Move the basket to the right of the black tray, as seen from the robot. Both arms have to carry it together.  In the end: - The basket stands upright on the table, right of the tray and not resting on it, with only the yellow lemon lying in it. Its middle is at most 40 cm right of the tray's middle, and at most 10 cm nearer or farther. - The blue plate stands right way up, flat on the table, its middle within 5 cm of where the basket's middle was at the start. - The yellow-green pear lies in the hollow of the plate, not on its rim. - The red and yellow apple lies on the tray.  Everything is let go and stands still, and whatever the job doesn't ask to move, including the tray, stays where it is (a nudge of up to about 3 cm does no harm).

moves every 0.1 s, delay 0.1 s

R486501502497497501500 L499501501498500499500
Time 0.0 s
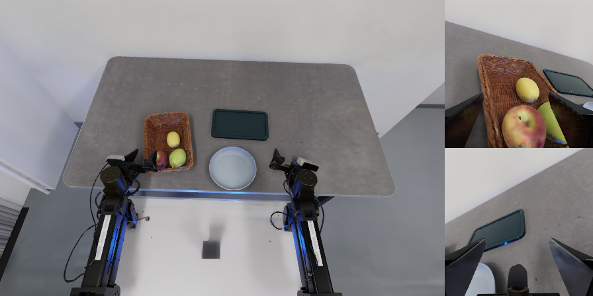C561 R565704357491527596588547495085 L432703359531524592592466478086

R473502505493494501500 L497502502496500498500
R460499508491492502495 L497500503494500496500
R452496511490492504495 L498498503494501495500
R447496513489491505494 L497499504493501494492
R446497513488491505500 L497500504491501493492
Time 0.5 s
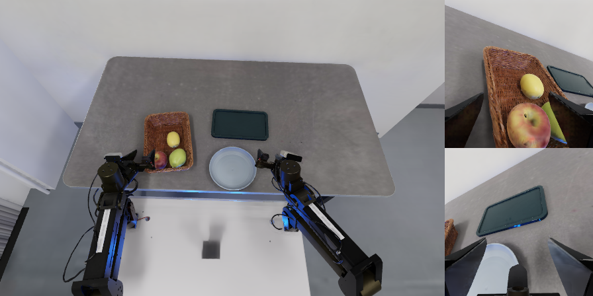C561 R545706359475544586588548501080 L430706360531533589590459485082

R444498513488491505495 L496500505491500493492
R444499512488490505500 L496501505490500493495
R443500512487489505494 L495502505490501493494
R441501511486488505500 L495502504489501492500
R441503509485488505495 L496503504489501492494
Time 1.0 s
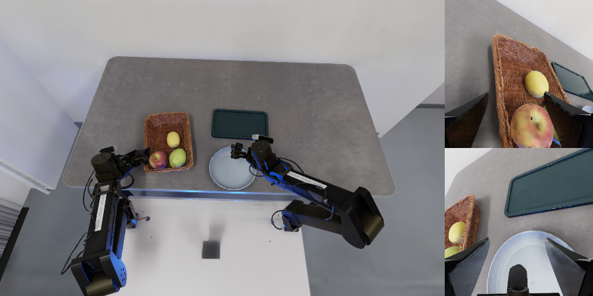C561 R514706366455560566584554508071 L426707363534547582584445497070

R442505508485488504500 L496503504489501493495
R443505507484488503495 L496503504490501494494
R443505507484488503500 L497502504491501494500
R445506507484488503494 L498502503492501495500
R446508506484488502500 L498502502493502496500
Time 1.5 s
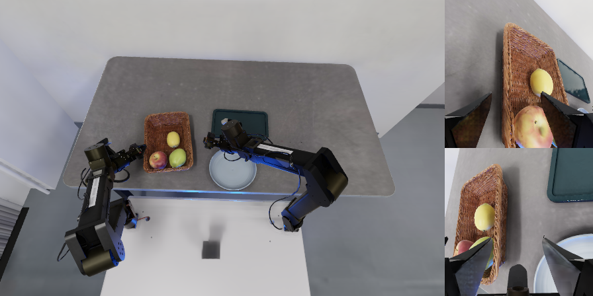C561 R488708371441569542579561510064 L423709365537556574578438507064

R458507504487490502500 L499502502495502496500
R469507501490492501500 L500501501496501497500
R485505500494497500500
R494504499497499499500
R499504500
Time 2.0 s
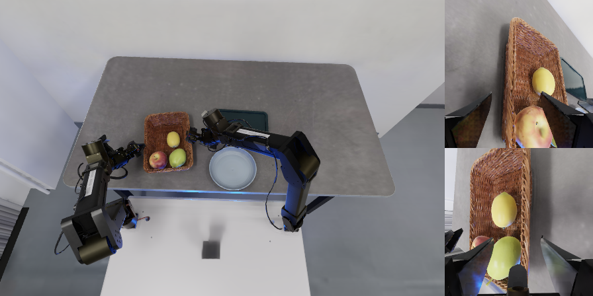C561 R475709372436572527576564511062 L423710365540559570576436511064

R500504501
R500504501
R500504501
R500502500
hold
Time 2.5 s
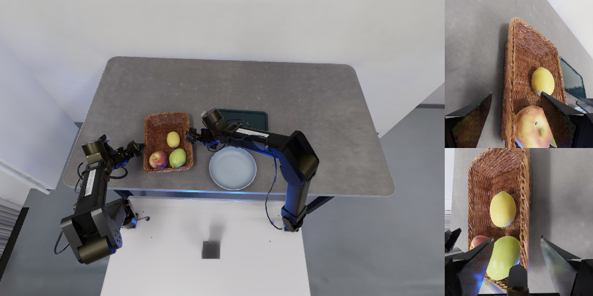C561 R475709372437573526577563511062 L423710365540559570576436510064

hold
hold
R495512503500501500485 L501510504500501500483
R491523506500501500485 L502521509500501500483
R486526507500501500487 L504522514501500500487
R484524508501501501494 L505518518502499501494
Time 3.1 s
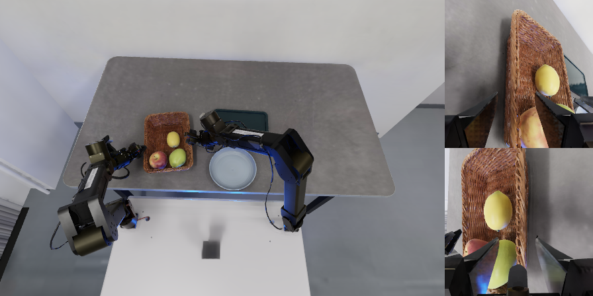C561 R472717374437574525577563509045 L424716367543560568576435510045

R486515507 L503511516502498501500
R489508506 L502507512
R493502505501501501460 L500503507501498501460
R497501503501501500460 L499502503500498501460
R499501502501501500473 L498502501500498500474
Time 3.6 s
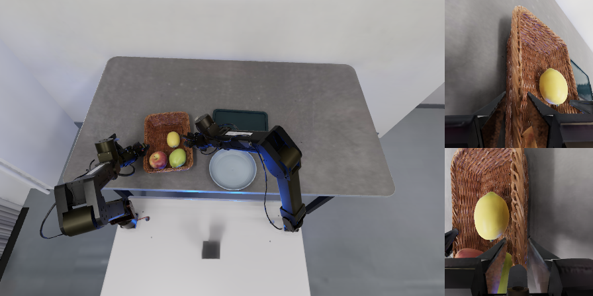C561 R468722376438573527577563508012 L426720372541559569576436510013

R498499500501500501489 L500501501500500499489
R498498500501500501489 L500500500500500499489
R498499500501499501489 L501500500500500499488
R498499499
R498499499
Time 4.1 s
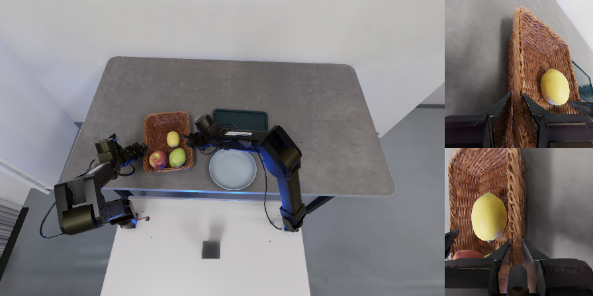C561 R468722376437573527577563508012 L426720372541559570576436509013

R498492499 L501494500
R498486499 L501487500
R499475500 L501476500
R499467502 L501468501
R499468501 L501470501
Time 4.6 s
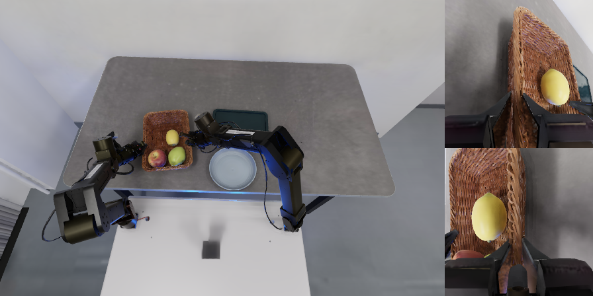C561 R468715376437573527577564508012 L426713372540559570576436510013

R500473500 L502475500
R500484500 L502485500
R500492500 L501493500
R499496500 L501497500
R499496501 L501497501
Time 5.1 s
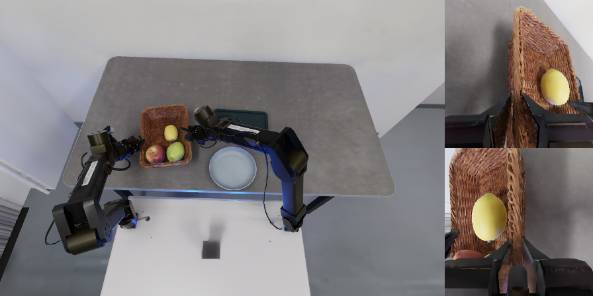C561 R468709376437573526577563508012 L426707372541560569576436510013

R499496501 L501496501
R499495501 L501496502
R499496501 L501496501
R499497501 L501497501
R500498501 L501498501
hold
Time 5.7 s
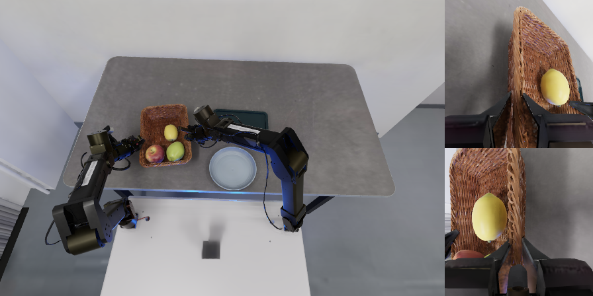C561 R468709376437573527577563508012 L426707372541559570576436510013

hold
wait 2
R508500501 L509500501
R516500501 L517500502
R527501501500501500490 L529501503
R534503502 L536502504500501500490
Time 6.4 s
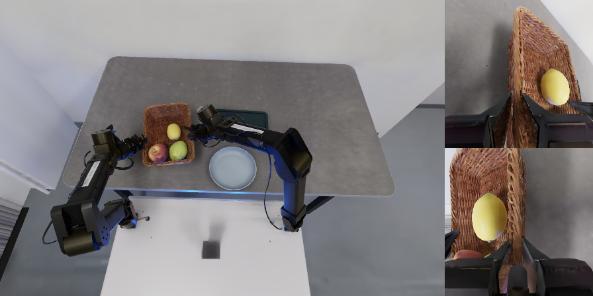C561 R474708377438573528577563508012 L432706373542559569576436509013

R544502504 L545501507
R551502505500501501490 L553500508500501501490
R556502506501501501490 L558499509501502500490
R558502506501502500490 L560499509
R560501506 L561498510501501500490
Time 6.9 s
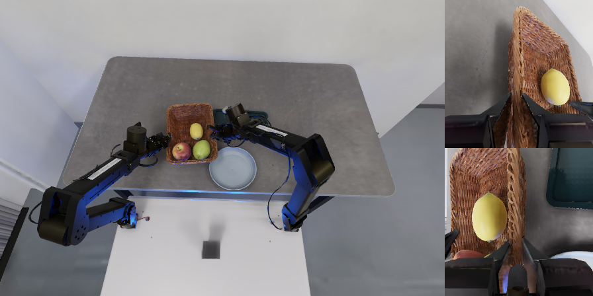C561 R500709379438573529577563504012 L457707376543560567577436507013

R561501506501501500490 L562498510501501500490
R560502506501501500490 L562498509501501500490
R560503505501501500490 L562499508501501500490
R560503505 L562498508501502500490
R561503504500501500490 L562498508
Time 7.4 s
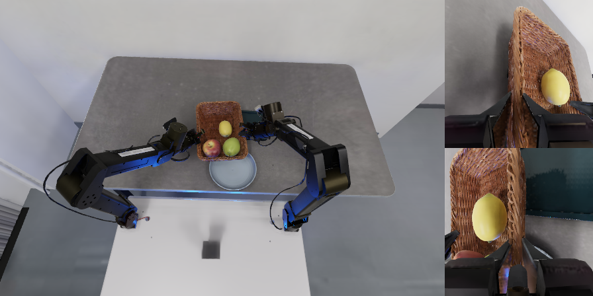C561 R530709382439573532577564502012 L488707380545560566577437505013

R561503503 L563499507501502499490
R561503503500501500490 L563499507
R561503503 L563498507501502499490
R561503503500501500490 L563498507
R560503502 L563498507501502500490
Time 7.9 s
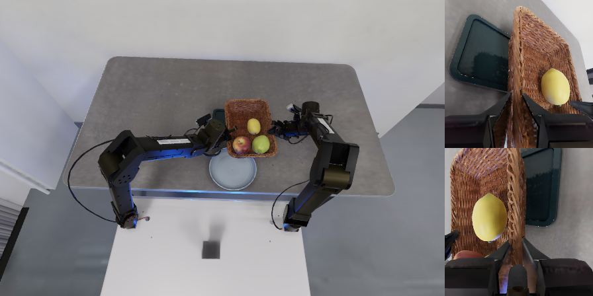C561 R561710385440572534577564500012 L518708385547560565577437502013

R560503501499501500490 L563498506501502500490
R560503501 L563499505501502500490
R560504501499500500490 L563499505
R560504500499501501490 L563499505501502500490
R559504500 L562499504501502500490
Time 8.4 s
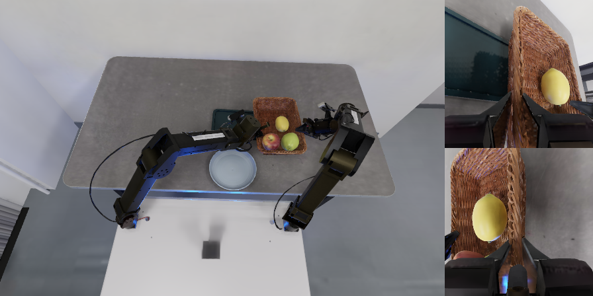C561 R592710387442572537577564497012 L549708389550560563577436500013

R553504500499500501490 L557500504501502500490
R548506499498500501490 L551501503
R529517497 L533512500
R513528495 L516524497501500502490
R503528496 L507523498
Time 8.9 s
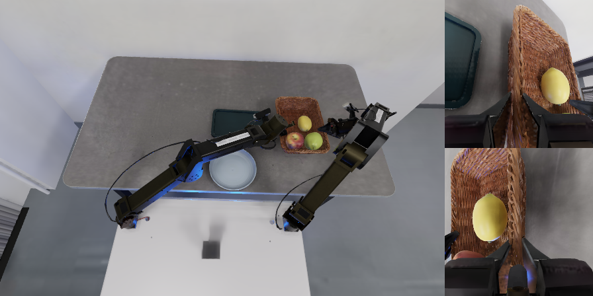C561 R612714389442572537577564496012 L569713391551561561577436499013

R500523496 L504519499
R499517496 L503513499
R499515497 L502511499
R498510496499500501535 L502506499503500500534
R498506496499500501535 L501501498503500501534
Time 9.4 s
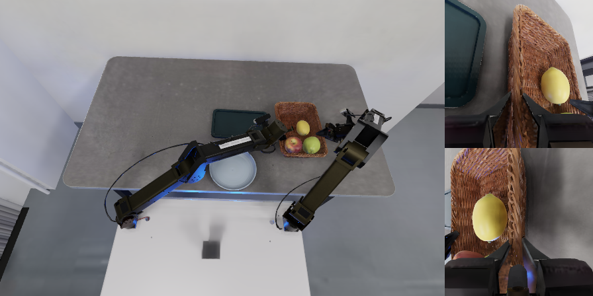C561 R613721389443573538578562497029 L571719389554560559576435497030

R497502495498501503526 L499499500503499502525
R495501494497501504507 L494504504502497503506
R495502494497501504500 L491508506502497504500
R495502493497501504500 L491508507502497504500
R496501495498501504500 L493505506502497504500
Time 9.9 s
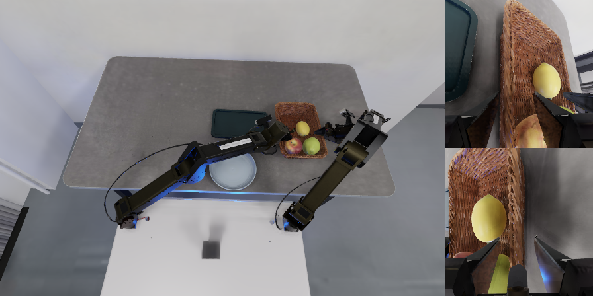C561 R613722388443573537578562497045 L571718389554559560576435496045

R498500497499501503500 L495503504501498502500
L497505501
L498505500
hold
hold
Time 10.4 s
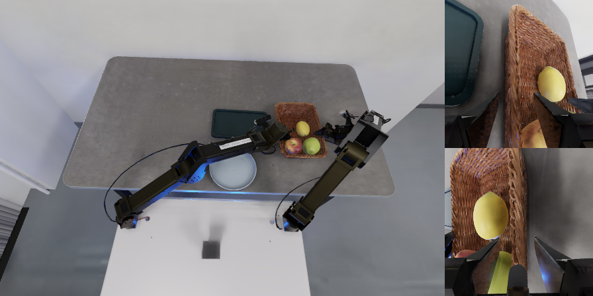C561 R612722388442572537577564496045 L570719390552560561577436497045

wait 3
R505495497 L494494493
R509489494 L488488486
R517480490 L481474477
R521474487 L476465470500501497500
R509475486500492495506 L466469471497503498500
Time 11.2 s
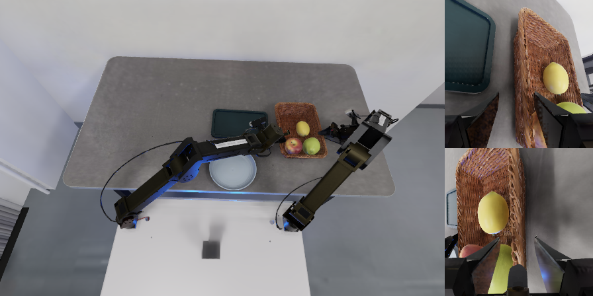C561 R618715385441571538576565496045 L561713382551562560579438497045

R494478485499486491506 L458477476494504499500
R481483489499481488509 L454486478491506500500
R477486492501480486507 L453491478490507500500
R476491493501479486509 L452497477490508500500
R476493493500479486507 L453501475490508500500
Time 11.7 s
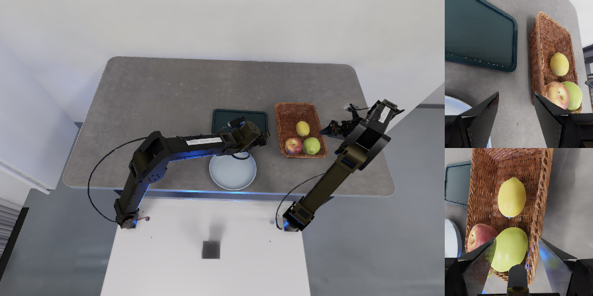C561 R610707381445580524584552518059 L537707372553570548580440499045

R477494493500480486509 L453504476490508500495
R477495492501480486507 L453504476490508500495
R478495493501480485509 L453505476491508500500
R478496494501480485507 L453505475491509500500
R478496495502480486509 L452506475490509501500
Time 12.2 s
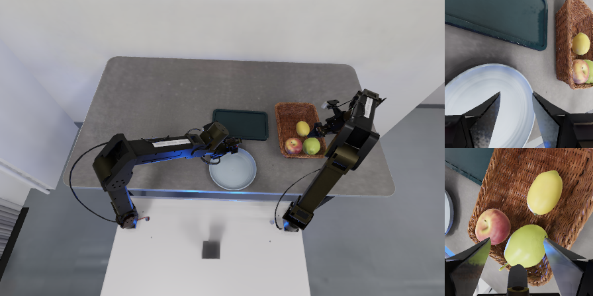C561 R598704378458590508582534545073 L512711361556577531581441499041

R479496495502481486507 L452506475490508501500
R481497495501482486508 L456511476491508501495
R482498496501483487506 L461515477491508501495
R488505497501489491500 L479519485494506500500
R493511499501494494500 L494521492497504499500
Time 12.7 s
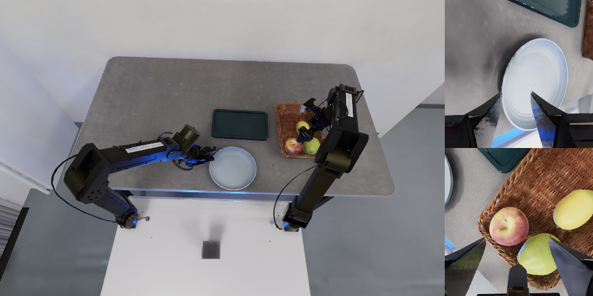C561 R587704375472596500571521567084 L491718353555582514583445500037

R499508501501498496500 L503511497499503498500
R501502502502499497500 L504500499
R502499502 L503496499
R502498501 L503496499
R502498501 L502496499
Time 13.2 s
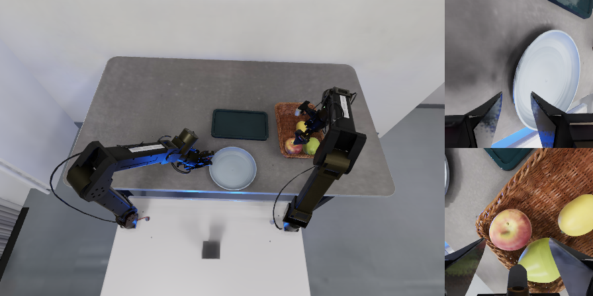C561 R586707375474597500570519568084 L491722352555582513583444499037

R501498501 L502496499
L502497499
L501498499
hold
hold
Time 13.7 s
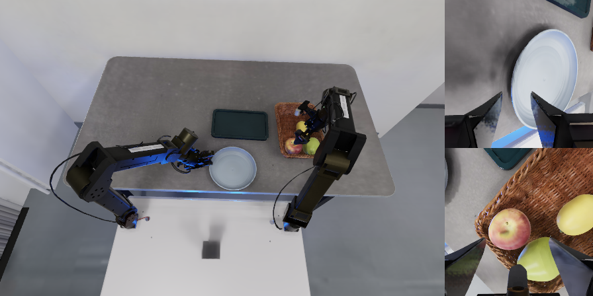C561 R587706375476597500570517569084 L491721352556582512582443498037

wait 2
R495508497 L501505501500500500492
R490517494 L502509502500500500492
R490523495 L503513501500500500492
R492523499 L504514501500500500495
R495521501 L505512502
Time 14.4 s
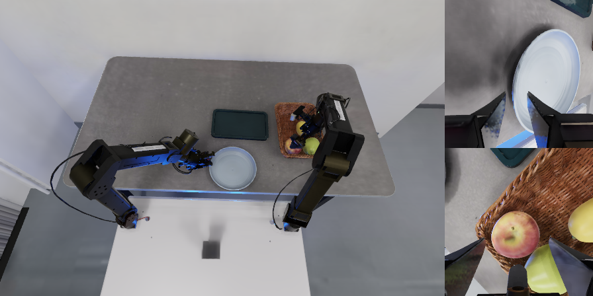C561 R583714373476597500570517569084 L493725352557581512582443498026

R495521501 L505509502
R496517501 L503506501
R497513501 L502505501
R498508500499501500460 L501504501500499501475
R499505499499500500460 L500503501500499501475
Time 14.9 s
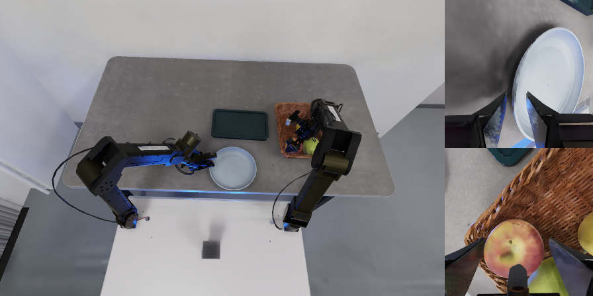C561 R581720374476597501570517569072 L495727353557581512582443497011

R499503499499500500460 L500502501500499500490
R499504499499500501460 L500501500500499500495
R499503499499500501460
R499503499499500501460
R499493499 L501491501
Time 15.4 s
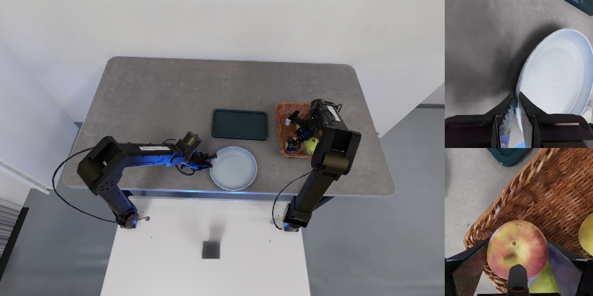C561 R581720374476597501570517569070 L494728353556582513582443498006

R499483499 L501482501
R499464499 L500474501
R499451499 L500472499
R499453497 L499484498
R499463495 L498495498
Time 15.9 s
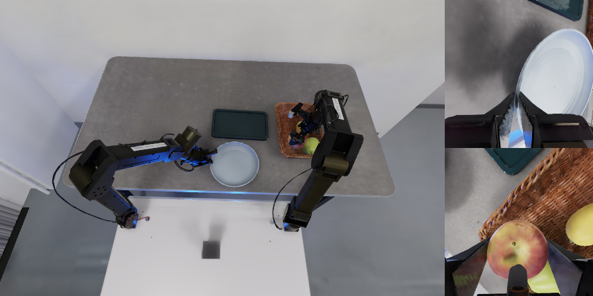C561 R582705375476597501570516569069 L495718353557581513582443498006

R499479495 L498500498
R499491496
R500496497
R500497499
R500497499
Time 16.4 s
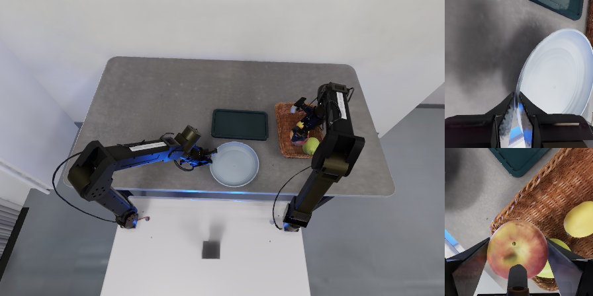C561 R581700374476597500570518569069 L494718353556582513582443498006

R500497499
R500497500
R500498500
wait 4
R489501506 L488500505
R478502512 L475501510
R465504521 L459502515499501501496
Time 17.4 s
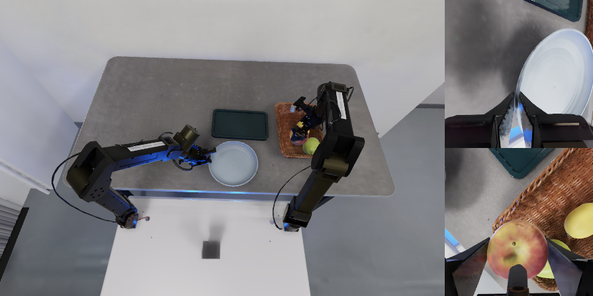C561 R577700375476597500569518570069 L490718355556581514582443499006

R458506526 L450502516499502502496
R452507530 L446502515499503502496
R450507530 L445502515499503502496
R450508530 L445502515499504501496
R450508530500503499490 L446501516500504500496
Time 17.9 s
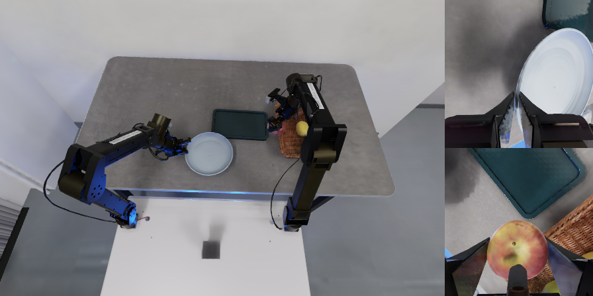C561 R555702389475597499569518571069 L463718366553584515585447502006

R450508530500503499490 L447502515499504500496
R451508530 L447501515499504500496
R460516527499503498490 L448501515499505500496
R469525524499502498490 L448501514499505499496
R483532519499502498490 L459509509499504499496
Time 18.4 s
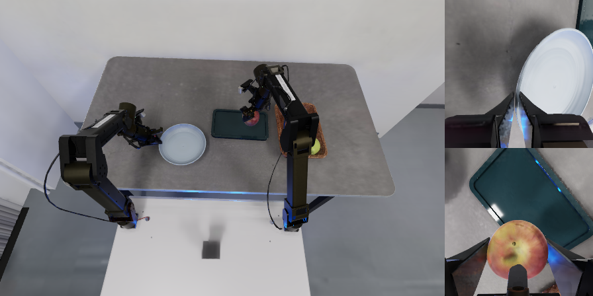C561 R532708403475597499569519570069 L435718378549586515587450500006

R492534516 L470516506499503498496
R498529513 L488520501498503497496
R499525509 L498519498499502497496
R500520506 L504516497500502497496
R501517504 L505513497500501497496
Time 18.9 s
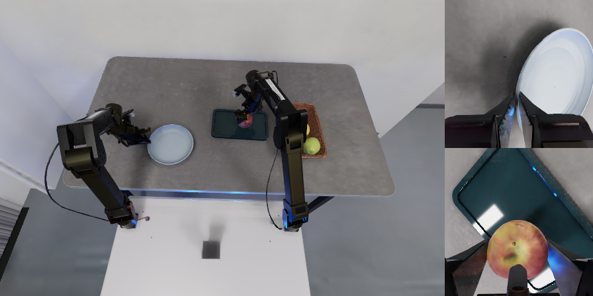C561 R530719407475597499570519569069 L426727380549586513587451499006

R501511503501501498517 L504507497499501497520
R501506502501501498517 L503502497499501497520
R501504502501501498513 L502502496498501498513
R501504501 L502502496
R501503502 L502502495
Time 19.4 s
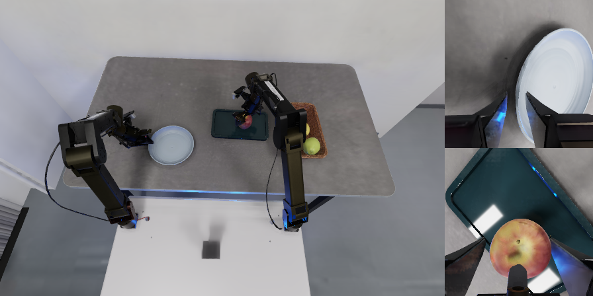C561 R530721407475597500570518569084 L427728381550586514587450498024

R501502502 L502502495
R501502501 L502502496
R501502501 L501501498
hold
hold
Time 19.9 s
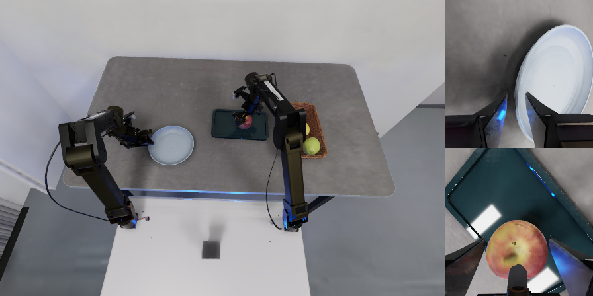C561 R530722408476597501571517569084 L427728380551585512586449498024

hold
hold
R503489500 L495492498
R506477500 L490484497
R516462497499503499500 L483471494501500500509
R525454492498507497500 L477464490501500500509
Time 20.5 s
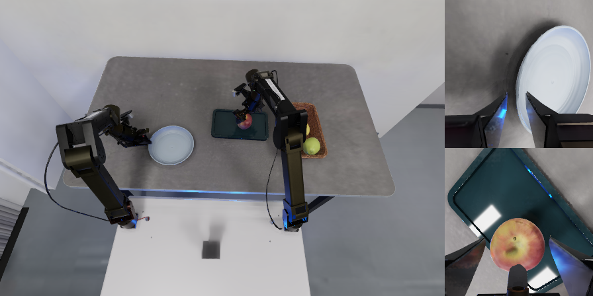C561 R532715408477597501572517568084 L423723379551585513586449499028

R536464485497516493500 L474461485500501500526
R541478480496524490500 L473462480499501500523
R544489478496528488500 L474464479499501500532
R545492479497530488500 L475465479499502500522
R545493481498530488500 L481473482499502500521
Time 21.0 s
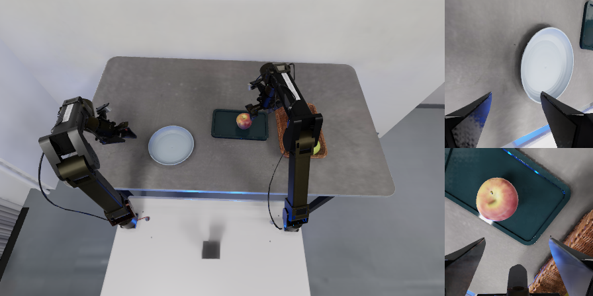C561 R550704399492600501592507538084 L409704373551585514586448499073

R545495482498530488500 L486480485499502500512
R545497481498529488500 L493490491499501500506
R545498480497529488500 L497497495
R545498480497530488500 L500500498
R546498478497530487500
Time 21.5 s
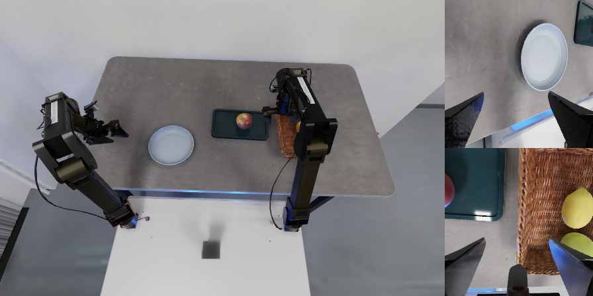C561 R571703389510599495599490492084 L406700369552584514585448498085

R546497477497529487500
R545497477497529487500
R544497477497529487500
R544497477497528487500
R534504481498520490500
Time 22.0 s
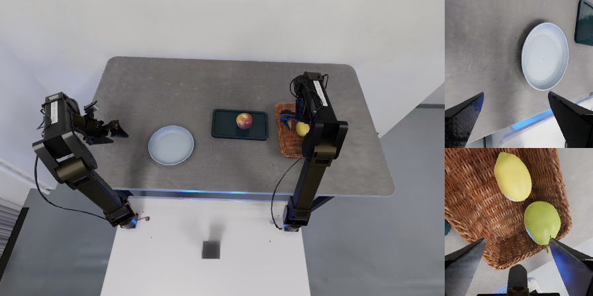C561 R591703380524596483582471451084 L406700369552585513585448498085

R525512485499513493500
R512508493500506497500
R507500499501503498500
R504497499
R503497499
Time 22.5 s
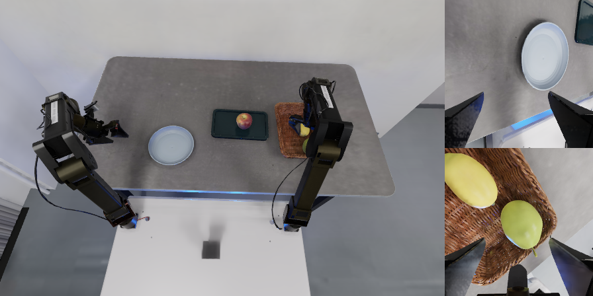C561 R596707376526594479575467442084 L406700369551585513586448498085

R503497499
R503497499
R503497499
R502497499
R501498499
hold
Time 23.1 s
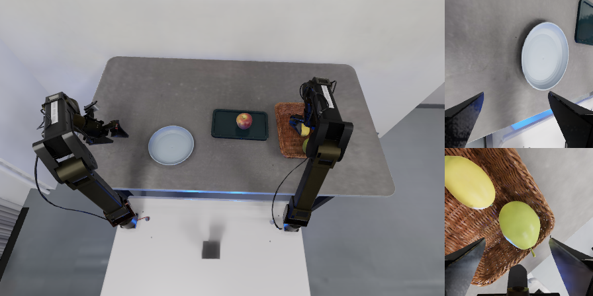C561 R597706376527594479574466442084 L406700369551585513586448498085

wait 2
R505510497
R510519495
R511524495
R509524497
R506522498
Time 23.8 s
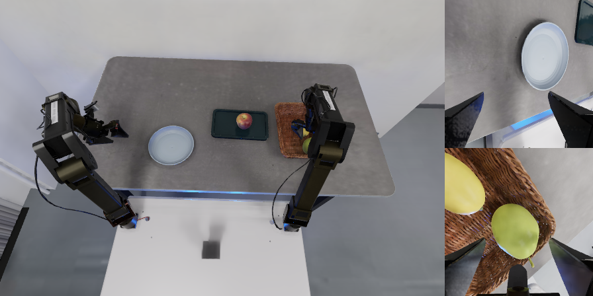C561 R601714373526594478573465441084 L406700369551585513586448498085

R506521498
R505517499
R504513499
R502508500500498500460
R501505500499498500460
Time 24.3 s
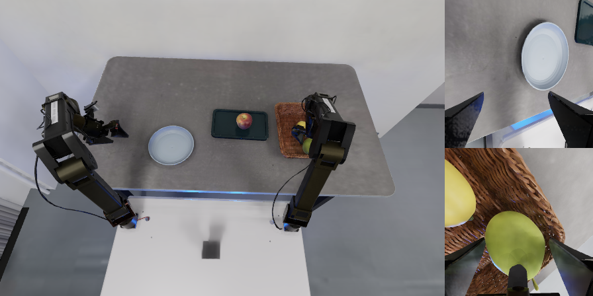C561 R603720372527594479573466441072 L406700369551585513586448498085

R500503500499499500460
R500503500499499500460
R500503500500499500460
R500503500500499500460
R500493499
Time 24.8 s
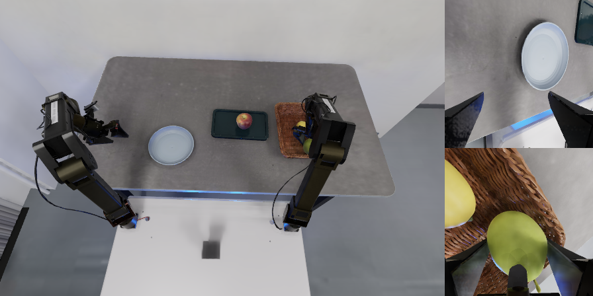C561 R603720372527594479574466442070 L406700369551585513586448498085

R500482499
R500464500
R500451500
R499454497
R499463495
